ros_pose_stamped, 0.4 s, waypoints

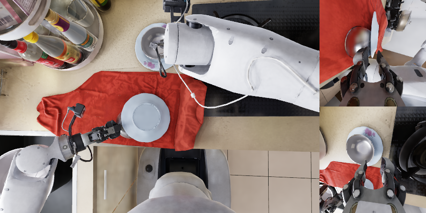R 507 34 101, 34 17 -92, 0 -98 -18, 40. L 236 230 78, 33 -82 -46, 17 -43 89, 19. Camera 298 7 700, 2 12 -99, 1 -99 -12
right_pose: {position: {x: 0.5069, y: 0.0338, z: 0.1006}, orientation: {x: -0.981, y: 0.013, z: -0.172, w: 0.090}}
right_gripper: {position: 0.0404}
left_pose: {position: {x: 0.2360, y: 0.2297, z: 0.0784}, orientation: {x: 0.840, y: 0.163, z: 0.099, w: 0.508}}
left_gripper: {position: 0.0191}

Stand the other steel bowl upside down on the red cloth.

right_pose: {position: {x: 0.5063, y: 0.0343, z: 0.1012}, orientation: {x: -0.981, y: 0.013, z: -0.173, w: 0.091}}
right_gripper: {position: 0.0399}
left_pose: {position: {x: 0.2291, y: 0.2472, z: 0.1086}, orientation: {x: 0.840, y: 0.166, z: 0.099, w: 0.507}}
left_gripper: {position: 0.0196}
